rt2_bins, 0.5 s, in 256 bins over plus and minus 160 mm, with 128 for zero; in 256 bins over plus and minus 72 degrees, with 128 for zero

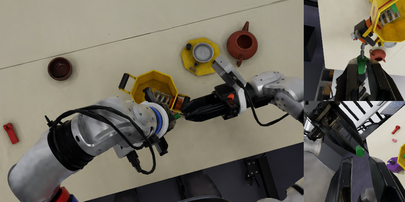R 229 -60 228, -8 100 2, 71 7 -70, 21. L 223 -19 234, 9 -40 -91, 97 26 -2, 10. Camera 139 34 833, 21 -5 -98, -22 -97 0

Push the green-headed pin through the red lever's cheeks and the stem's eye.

0 127 139 128 128 128 128 189 128 128 128 128 128 128 255
